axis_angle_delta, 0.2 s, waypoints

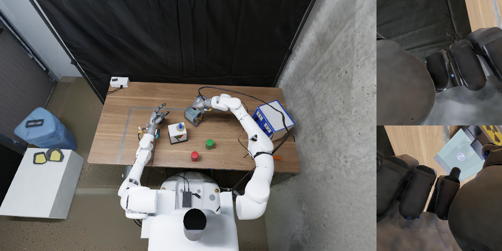R 653 -26 155, 20 -17 -97, -67 -74 -1, 42, tips -59 -140 229, -58 -193 228, -27 -140 130, -8 -146 122, 9 -152 116. L 645 193 164, 37 -91 20, 85 25 -46, 96, tips -74 119 217, -79 234 214, -28 152 127, -8 157 118, 9 162 111. Camera -86 39 1314, 47 1 -88, 3 -100 1

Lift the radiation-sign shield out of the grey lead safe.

right position: -0.8 0.1 -1.9; rotation: -0.63 0.74 0.23 0.2
